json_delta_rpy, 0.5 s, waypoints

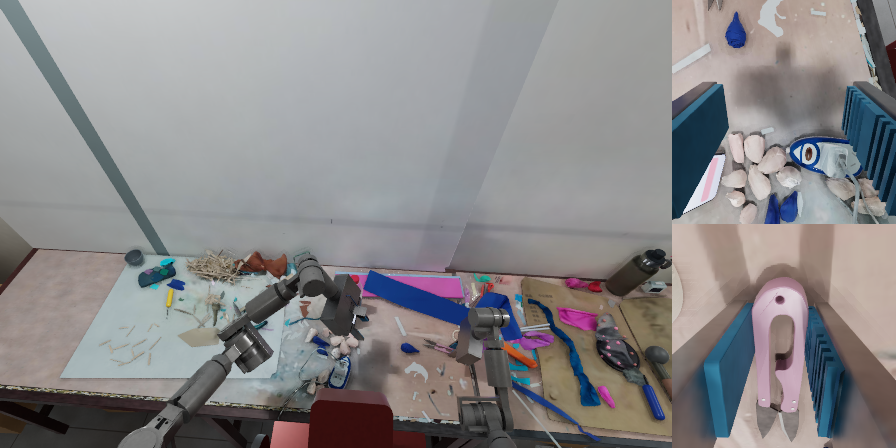R 452 -366 15, 7 20 -98, -96 28 -1, 22. L 400 -31 258, -10 -49 -87, -98 22 -1, 52. Camera -57 12 1205, 67 5 -74, 7 -100 0

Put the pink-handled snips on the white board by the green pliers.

{"right": {"position": {"x": -4.6, "y": 17.6, "z": 69.5}, "rotation": {"roll": 1.1, "pitch": -0.1, "yaw": 0.5}, "grip": 0.19}, "left": {"position": {"x": 0.0, "y": 0.0, "z": 0.1}, "rotation": {"roll": -0.1, "pitch": 0.0, "yaw": 0.1}, "grip": 0.68}}
